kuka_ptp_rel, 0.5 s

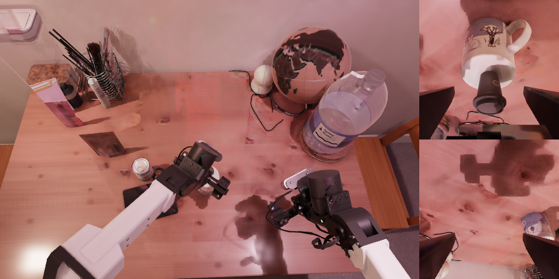R joints 14 76 62 -46 -5 -11, 315 -206 165, 43 22 -88, -44 90 0, 87. L joints -38 115 94 -39 -2 0, 403 2 110, 38 -27 -88, 59 80 1, 84. Camera 150 6 865, 43 -2 -90, -2 -100 1

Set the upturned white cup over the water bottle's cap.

R: GRIP(87.8)
L: PTP_REL {A1 -0.11, A2 -4.40, A3 0.29, A4 -4.70, A5 -0.04, A6 -0.08}
L: GRIP(87.8)
